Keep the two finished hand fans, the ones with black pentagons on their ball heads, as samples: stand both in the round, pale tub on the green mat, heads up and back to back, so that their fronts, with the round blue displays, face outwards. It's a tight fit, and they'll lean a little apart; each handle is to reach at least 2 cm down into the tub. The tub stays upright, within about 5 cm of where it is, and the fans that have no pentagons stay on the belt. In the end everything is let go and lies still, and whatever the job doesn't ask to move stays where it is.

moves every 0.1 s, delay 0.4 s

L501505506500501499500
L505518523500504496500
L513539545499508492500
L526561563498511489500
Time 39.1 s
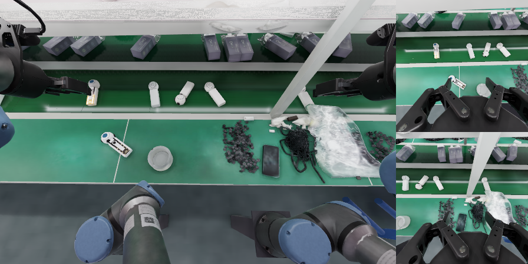C563 R590590324501587549600499500087 L410591327503587548600498498088

L542579568496513487500
L558591564495514486500
L569594551494513486500
L572588535494512488500
L564573519494509490500
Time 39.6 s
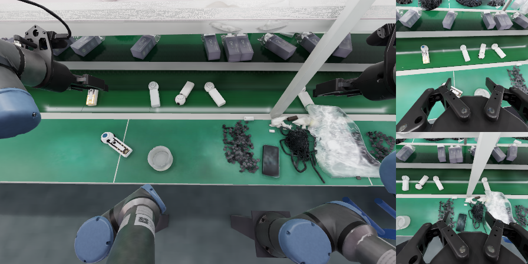C563 R590590324501587549600499500087 L418610348519587545598486486088

L543548508496506494500
L520522502498503497500
L505505500
hold
hold
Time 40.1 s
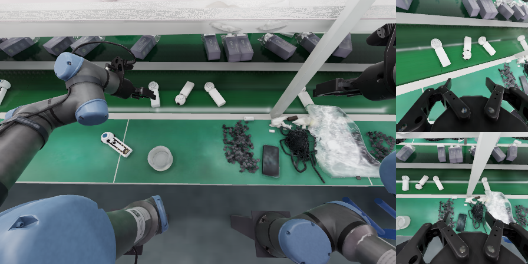C563 R590590324501587549600499500087 L445644363540585534591468472088

hold
L501503506500500501500
L506512521501502505500
L515524542502504510500
L526536559504505514500
L538545568505505516500
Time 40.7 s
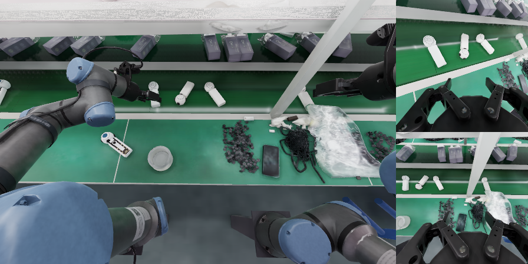C563 R590590324501587549600499500087 L448647363542585532590467471088

L549551568507504516500
L554551560508504514500
L550544545507503510500
L535530528505502506500
L517514512502500503500
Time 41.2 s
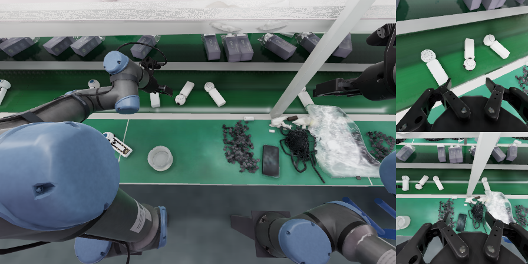C563 R590590324501587549600499500087 L458661386528590535592485464088

L504504503
hold
hold
hold
hold
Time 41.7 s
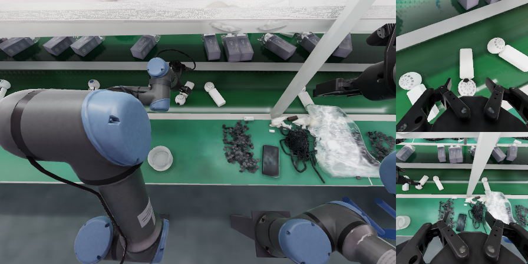C563 R590590324501587549600499500087 L474676401518589541592500460088

L503504503500500500494
L505509507500500500494
L506512509500500500495
L505512509
L503507505
L502507504500500500494
L502508503500500500494
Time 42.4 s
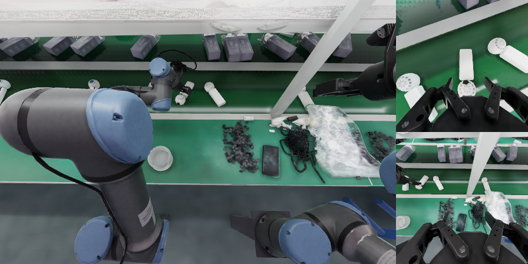C563 R590590324501587549600499500087 L476678403518589541592500461082

L502510504500500500494
L502509504
L502508503
L502508503
L501507503
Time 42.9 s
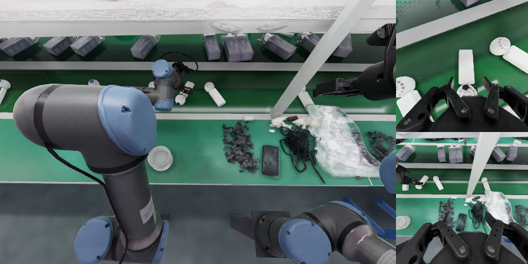C563 R590590324501587549600499500087 L477683406518589541592500461076

L501506503
L501505502
L501505502
L501505502
L501504502
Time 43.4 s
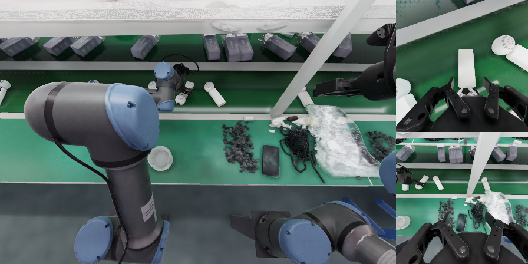C563 R590590324501587549600499500087 L478686407518589541592500461076

L501503501
L501503501
L501503501
L500503501
L500503501
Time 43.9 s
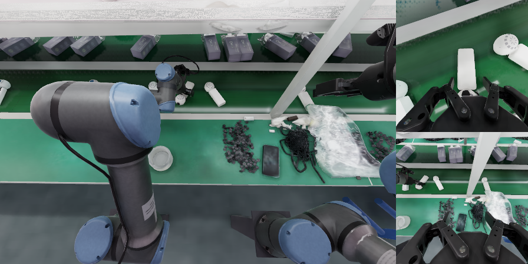C563 R590590324501587549600499500087 L478688408518589541592500461076

L500503501
L500503501
L501502501
L501502501
L501502502
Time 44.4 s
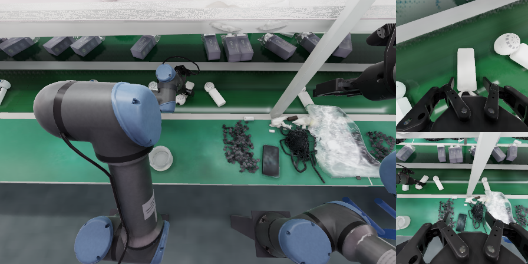C563 R590590324501587549600499500087 L478689408518589541592500461076

L500503502
L500503501
L500502500
hold
hold
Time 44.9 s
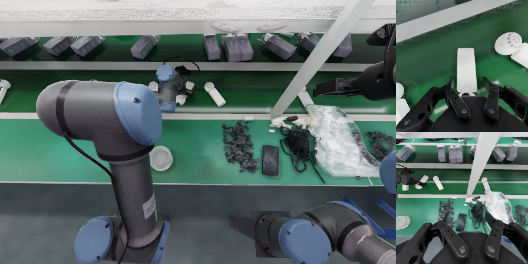C563 R590590324501587549600499500087 L479690409518589541592500461076

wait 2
L500501500500501500460
L500501500500501500460
L500500500500500500460
L500500500500500500460
L500500500500500500460
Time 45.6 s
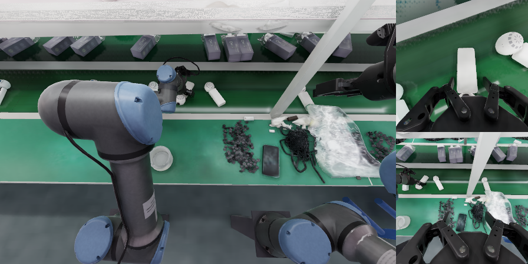C563 R590590324501587549600499500087 L479691409518589541592500460075

L500500500500501500460
L500500500500500500460
hold
hold
hold
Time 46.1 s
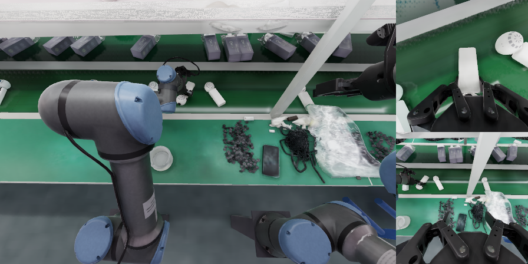C563 R590590324501587549600499500087 L479691409518589541592500460050

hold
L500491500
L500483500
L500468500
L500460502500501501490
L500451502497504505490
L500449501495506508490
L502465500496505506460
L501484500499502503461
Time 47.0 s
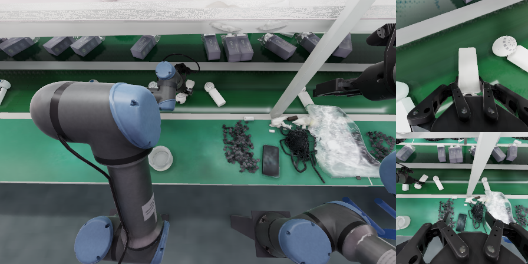C563 R590590324501587549600499500087 L479683408518590540592500460050

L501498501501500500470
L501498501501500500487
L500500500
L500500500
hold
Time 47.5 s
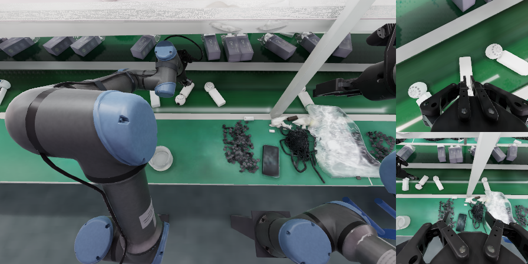C563 R590590324501587549600499500087 L478670408513593535589505455007

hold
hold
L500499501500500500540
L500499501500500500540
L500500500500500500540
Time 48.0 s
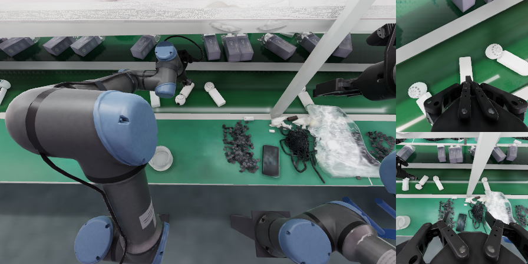C563 R590590324501587549600499500087 L478670408513593536589505455000

L500500500500500500540
L500500500500500500540
L500500500500500500540
L500500500500500500534
L500500500500500500521
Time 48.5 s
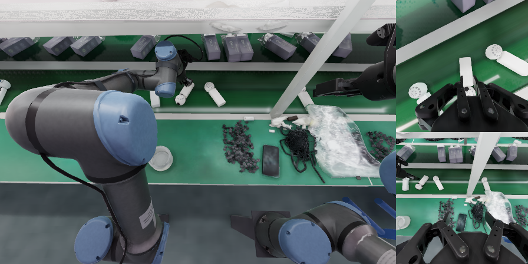C563 R590590324501587549600499500087 L479670409513592536589505455034

L500500500500500500508
hold
hold
hold
hold
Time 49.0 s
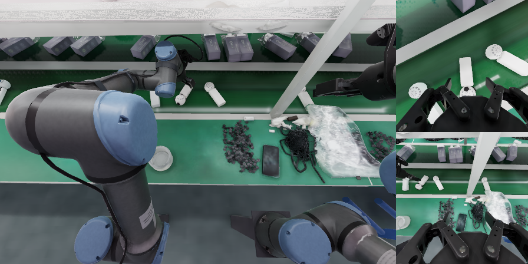C563 R590590324501587549600499500087 L479670409513592536589505455088

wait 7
L497507495497499500500
L493519485491497500500
L491524481488496500500
L494517487492497500500
L498506496
hold
hold
hold
